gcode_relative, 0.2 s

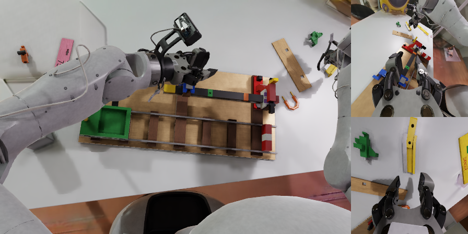R 523 -460 57, 19 -36 -91, -69 -71 14, 50. L 439 14 218, 22 -93 -30, -87 -33 38, 29. Camera 155 195 868, 23 -14 -96, -3 -99 14

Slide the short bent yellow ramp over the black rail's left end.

T1 G91 G1 X0.8 Y-2.2 Z-3.6 A-0.2 B0.0 C0.0 S50.2
T2 G91 G1 X15.9 Y6.9 Z-3.3 A0.6 B-6.7 C-3.4 S29.0
